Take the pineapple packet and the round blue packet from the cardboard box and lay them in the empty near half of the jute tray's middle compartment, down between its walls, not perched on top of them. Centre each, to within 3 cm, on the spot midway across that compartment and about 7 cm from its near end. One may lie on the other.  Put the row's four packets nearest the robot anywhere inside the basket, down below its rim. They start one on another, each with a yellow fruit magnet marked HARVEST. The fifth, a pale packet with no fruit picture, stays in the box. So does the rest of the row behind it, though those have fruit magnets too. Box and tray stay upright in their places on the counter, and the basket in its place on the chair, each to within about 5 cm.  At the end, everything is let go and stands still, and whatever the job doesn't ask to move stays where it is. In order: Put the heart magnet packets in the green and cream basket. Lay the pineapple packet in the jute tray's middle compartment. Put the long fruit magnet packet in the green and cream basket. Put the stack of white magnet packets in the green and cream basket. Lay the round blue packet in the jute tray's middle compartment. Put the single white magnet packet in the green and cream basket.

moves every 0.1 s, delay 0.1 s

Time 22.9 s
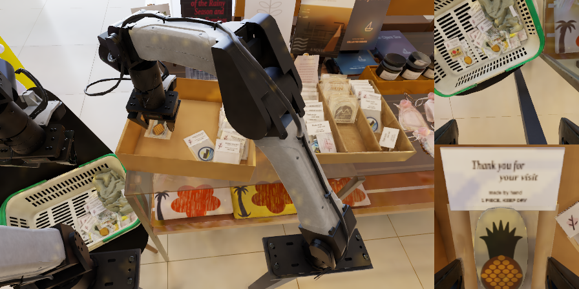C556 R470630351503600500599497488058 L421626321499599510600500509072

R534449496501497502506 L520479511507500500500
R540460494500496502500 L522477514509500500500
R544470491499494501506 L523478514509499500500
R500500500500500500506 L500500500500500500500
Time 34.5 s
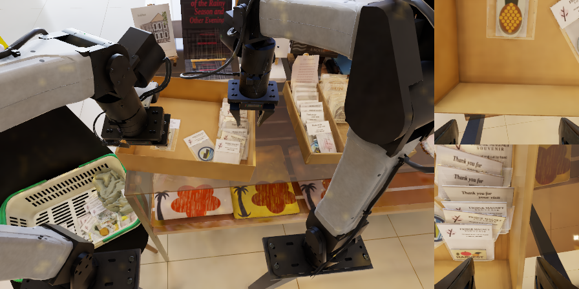C556 R526620347503599489600496496045 L472617330504598519600496497072

R543482503506491503500 L546495522507500497500
R543483503505491503500 L547496522507500497500
R543484503505491502500 L547496522507500497500
R544484502505491502500 L548498521507500497500
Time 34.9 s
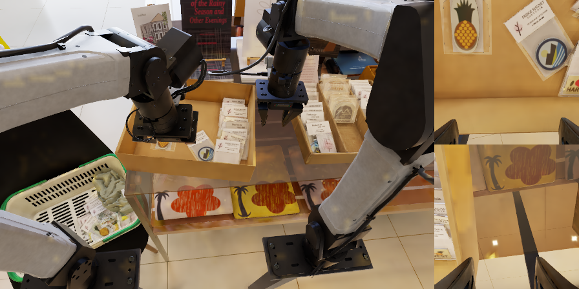C556 R540620348501599488600498498045 L486617333507597522600494493072

R544485500505491501500 L548499521507500497500
R544486500505491501500 L546504519506500497500
R545487500505491500500 L545508518506500498500
R544488501505491499500 L540512515505499498500
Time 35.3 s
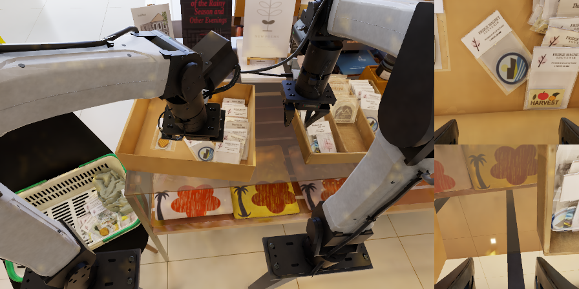C556 R552620348499599487600500500045 L497619335509596525599493491072

R543489502505491499500 L537515514505499498500
R540491503505491499500 L533518513505498498500
R539493504505492498500 L531520513505498498500
R537495505505492497500 L524514512504498498500
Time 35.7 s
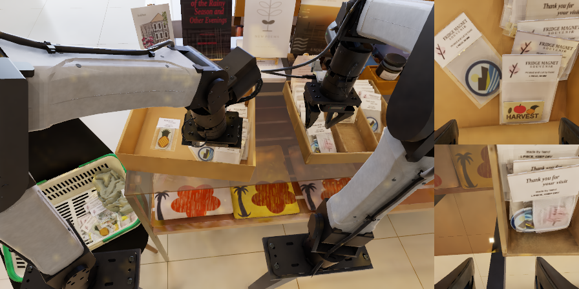C556 R566620347497599488600503502045 L507626336510596526599493490072

R537497506504493497500 L517507512504498498500
R538499506503493497500 L511501511504498499500
R540500507503494496500 L509501510503499500500
R541498508504494496500 L508501509
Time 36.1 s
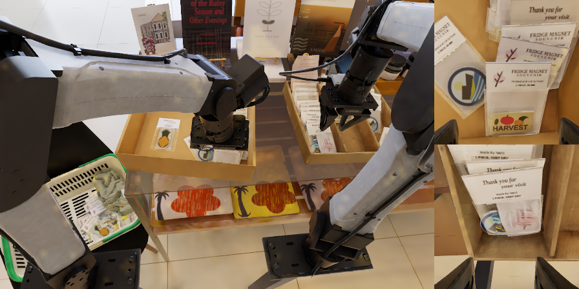C556 R575623347495599487600505504045 L509627337511596528599492491072

R541497510505494495500 L508501509
R540495512505495495500 L507501507
R538493514505495494500 L505500504
R534492514505495494500 L502499502
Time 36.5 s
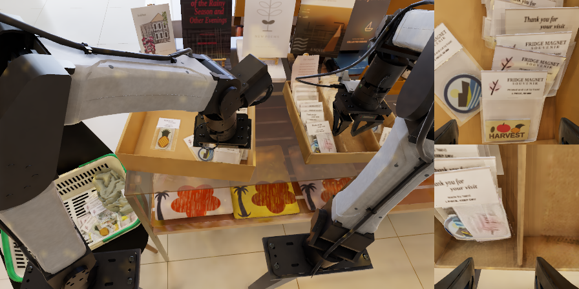C556 R583626347495599486600506504045 L511627338510595529599492491072

R526489511505495494500
R524489510505495494500
R523488510505496494500
R524489510505497494500
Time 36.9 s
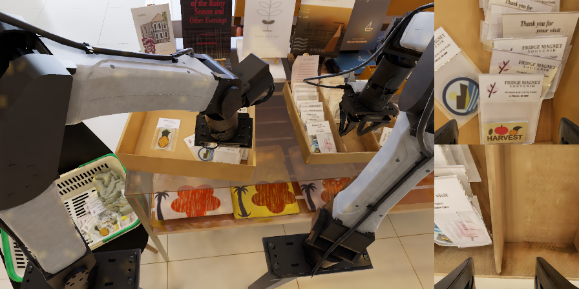C556 R587628348495599487600506506045 L511627339510595530599492491072

R524489510504497494500
R524489509504497494500
R524488510504497494500
R522488509504497494500
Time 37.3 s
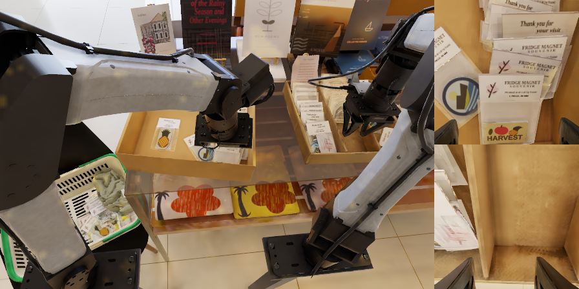C556 R590629349495599487600506506045 L511627339510595530599492491072

R520487509504497494500
R517487508504497494500
R516486508504498494500
R515486507504498494500
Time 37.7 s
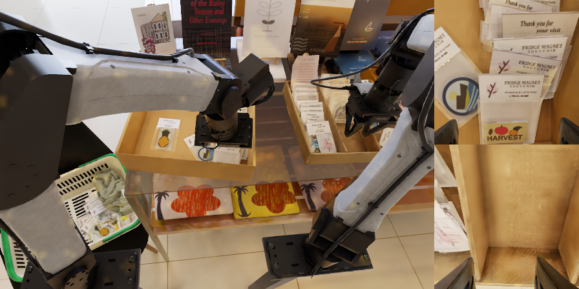C556 R591629349495599487600506507045 L511627339510595530599492491072

R515486507504498494500
R515486507504498494500
R513487506503498495500
R508490504502499497500
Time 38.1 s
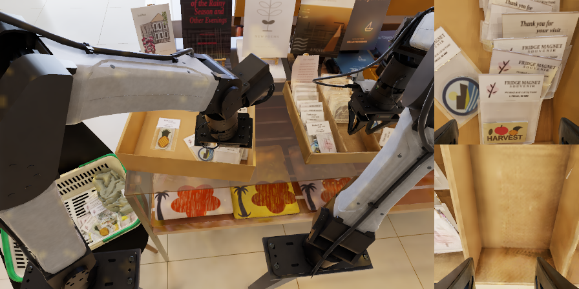C556 R594628351498599489600502508045 L511627339510595530599492491072

R504494501
R500496499
R499497498
R499497498
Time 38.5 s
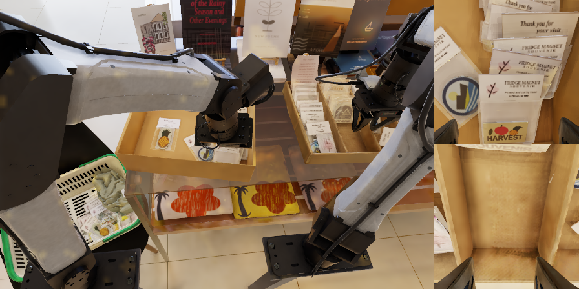C556 R595627351500600491600501509045 L511627339510595530599492491072

R499497499
R499497499
R499497499
R498498498
R498498498
R498499498
R499499499
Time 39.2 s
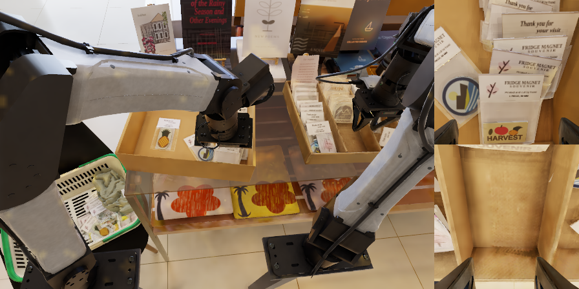C556 R595626351500600490600501509045 L511627339510595530599492491072

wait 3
L502508502
L504516504501500501500
L506523506
L507525507
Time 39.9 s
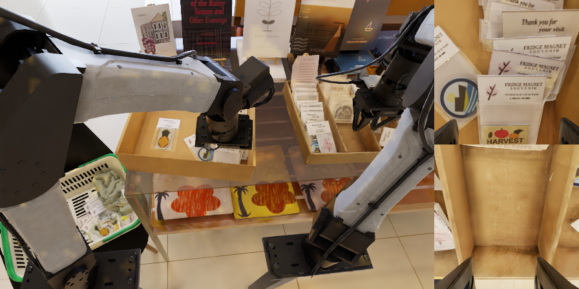C556 R595626351500600490600501509045 L512631339509595529599493491072

L505523505
L502521503
L499519500
L497518499
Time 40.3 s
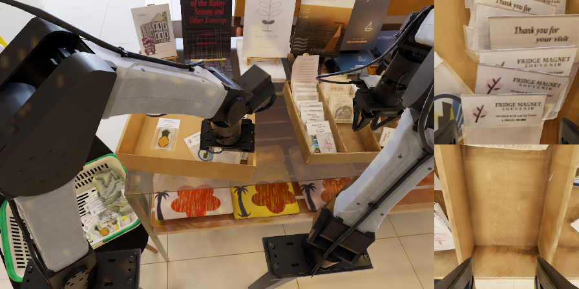C556 R595626351500600490600501509045 L514635341510595530599492491072

L496516498
L496515498
L496513498
L496511497
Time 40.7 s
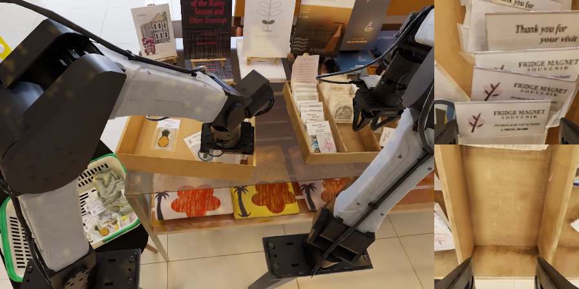C556 R595626351500600490600501509045 L514638341511595530599492491072

L495510497
L494509496
L494509496500501503495
L494509496500501503495
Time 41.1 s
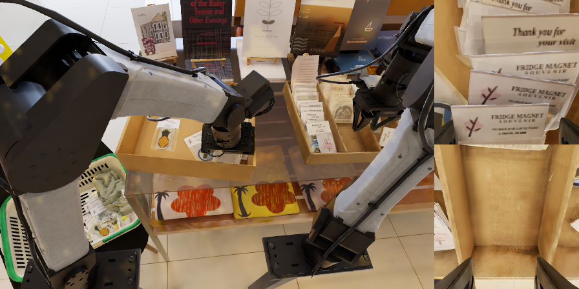C556 R595626351500600490600501509045 L514638341511595530599492491070

L495507497500501502492
L497504498501500501492
L499502499501500501492
L497502499500500501492
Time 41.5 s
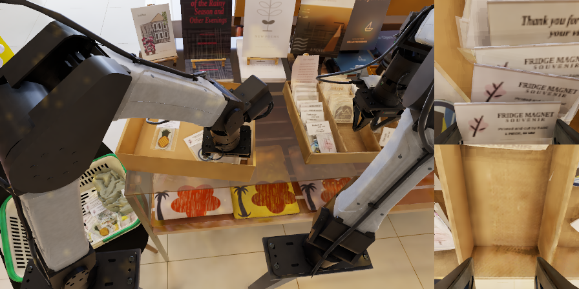C556 R595626351500600490600501509045 L514640341510595531599492491062

L497502499500500501495
L497502499499500501495
L495492501499500501506
L494482503
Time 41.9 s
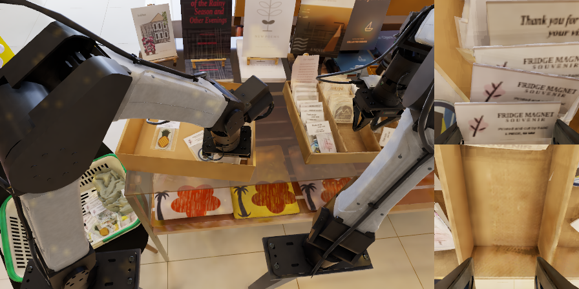C556 R595626351500600490600501509045 L514640341510594531599493491061

L492465505496500502500
L490448508494500502500
L487428511490500502500
L486419510487500501500
L487437501488501500500
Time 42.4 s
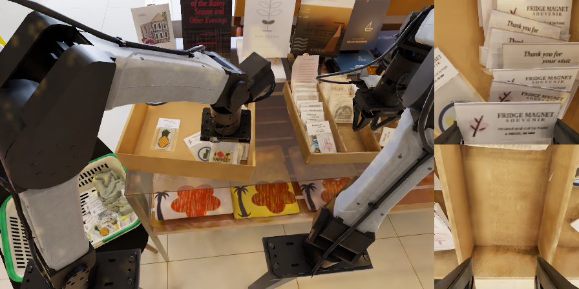C556 R595626351500600490600501509045 L512628346507596528600495493061

L488465490489502501500
L488491481489503503500
L493493485492502501500
L498491491495502499500
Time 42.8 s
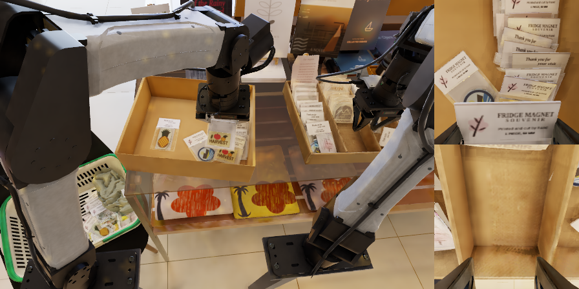C556 R595626351500600490600501509045 L509618346505598521600497493061

L500490494497501498500
L502489497498501497500
L502489500
L502490502
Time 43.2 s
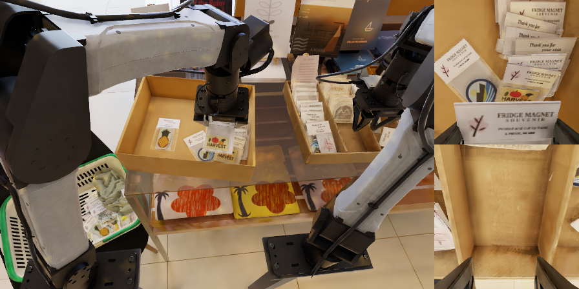C556 R595626351500600490600501509045 L509617344506598517600496492061

L501493502
L500495502
L501495502
L501495501
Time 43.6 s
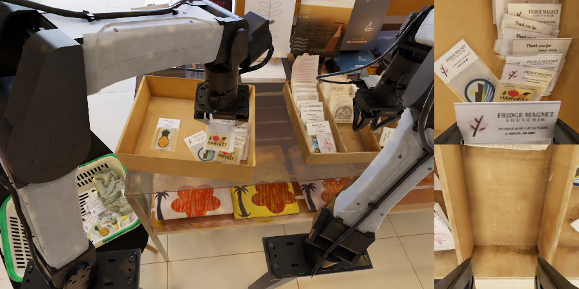C556 R595626351500600490600501509045 L509617345506598517600495492061

L501496501
L500496501
L500497501
hold
hold
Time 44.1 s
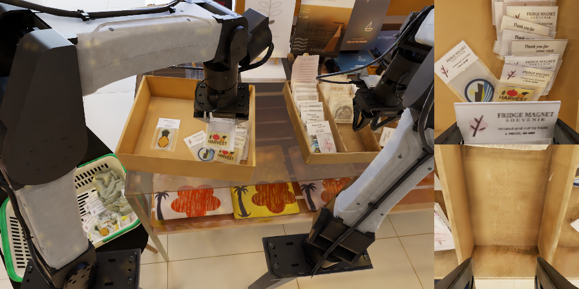C556 R595626351500600490600501509045 L509615345507598518600495492061

hold
hold
R488490500500500500532 L489501499500499500500
R477481501500500500532 L478502496500497500500
R474478501500500500517 L474503494499497501500
